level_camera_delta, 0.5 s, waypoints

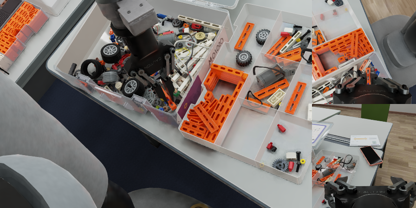R 106 533 210, 26 58 77, 95 -3 -30, 101. L -210 672 377, 3 95 -31, -85 -14 -51, 10. Camera 715, -29 84 46, 94 33 0

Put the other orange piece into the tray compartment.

L550434481508511496490
